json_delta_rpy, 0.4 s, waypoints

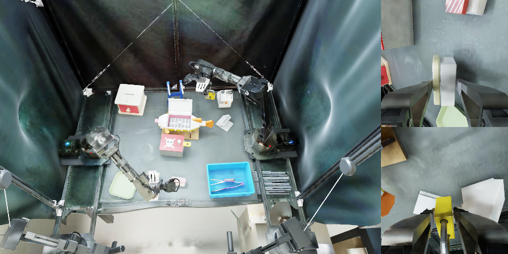R 258 -169 162, -11 -24 -96, 93 -36 -2, 22. L -194 146 49, 65 2 -76, -76 -1 -65, 33. Camera -690 -14 1340, 53 -3 -85, -4 -100 1

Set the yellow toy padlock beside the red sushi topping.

{"right": {"position": {"x": -40.5, "y": -1.7, "z": 6.7}, "rotation": {"roll": 0.1, "pitch": -0.2, "yaw": 20.1}, "grip": 0.16}, "left": {"position": {"x": 7.6, "y": -4.3, "z": -10.4}, "rotation": {"roll": 0.0, "pitch": -15.4, "yaw": -1.1}, "grip": 0.36}}
